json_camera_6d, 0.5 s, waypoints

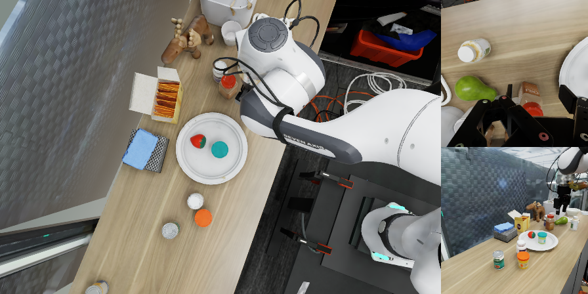R 84 -162 931, 0 11 99, -52 85 -9, 70. Camera 1040, -1 -13 -99
{"arm": {"position": [0.084, -0.162, 0.931], "rotation": [0.852, 0.520, -0.059, -0.523, 0.847, -0.090], "gripper": 0.070}}

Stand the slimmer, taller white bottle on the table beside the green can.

{"arm": {"position": [0.168, -0.227, 0.939], "rotation": [0.804, 0.588, -0.088, -0.595, 0.797, -0.103], "gripper": 0.069}}
